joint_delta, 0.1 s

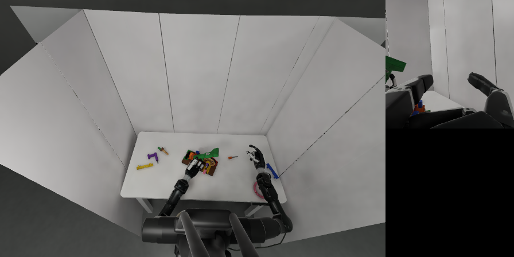R joints -5 -49 12 -9 68 4 -22, 502 -346 253, 52 78 34, 84 -53 -6, 45, tips -10 117 178, -8 184 179, -9 119 109, -35 125 113, -59 129 105. L joints -5 6 -29 -19 -81 5 29, 443 12 243, 33 -41 85, 88 -19 -43, 21, tips 7 128 179, 7 172 178, 12 121 112, 39 124 115, 64 129 106. Camera -107 55 1200, 64 -1 -77, 1 -100 1

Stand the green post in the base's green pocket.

R500500500500500500500506t500500500i500500500m500500500r500500500 L473536515510491526500479t500500500i500501500
